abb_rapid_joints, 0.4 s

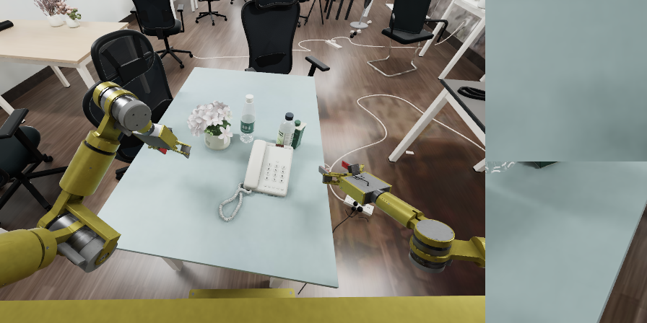R joints -81 33 -166 124 -51 -54 -83, 535 -320 104, 87 25 -42, 27 -96 -1, 83. L joints -126 -97 124 -96 -9 107 -25, 592 239 109, 37 -13 -92, -25 -97 3, 83. Torso joints 187. Base. Head 0 50. Camera 63 2 685, 65 -1 -76, -1 -100 0
T_ROB_R: MoveAbsJ [-81.1,33.2,-165.8,124.5,-50.8,-54.4,-83.1], vmax, fine, tool0;
T_ROB_R: g_MoveTo 83.0;
T_ROB_L: MoveAbsJ [-125.8,-96.8,124.1,-95.8,-8.8,106.9,-24.8], vmax, fine, tool0;
T_ROB_L: g_MoveTo 83.0;
Set_torso [186.8];
Set_base [0.0,0.0,0.0];
Set_head [0.0,50.0];

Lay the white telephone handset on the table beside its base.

T_ROB_L: MoveAbsJ [-130.3,-103.0,143.6,-87.4,-10.6,95.0,-46.7], vmax, fine, tool0;
Set_head [0.0,49.8];
